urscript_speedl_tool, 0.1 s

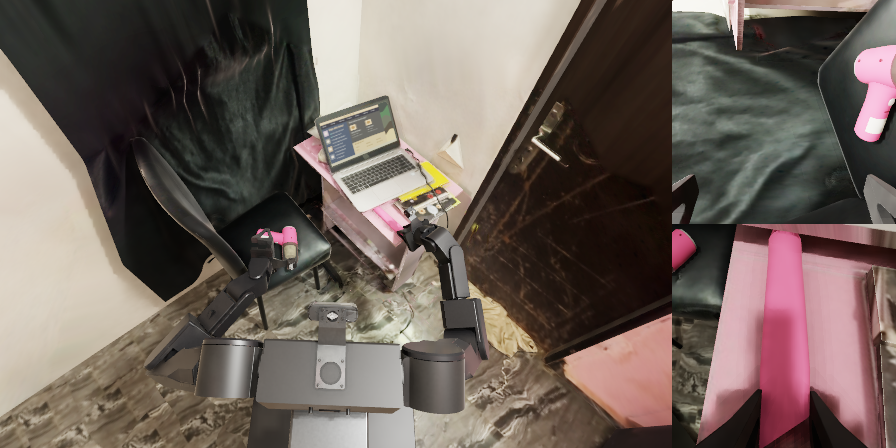R 226 1096 639, -47 67 57, 77 0 64, 27. L -222 1078 584, 5 34 94, -2 94 -34, 99. Camera 1110, 0 85 52, 100 0 0

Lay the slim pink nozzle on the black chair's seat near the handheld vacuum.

speedl(in_tool([-0.038, -0.055, -0.052, -0.02, -0.02, 0.03]), a=5) # right
rq_move(255) # right
speedl(in_tool([0.000, 0.000, 0.000, 0.00, 0.00, 0.00]), a=5) # left
rq_move(2) # left
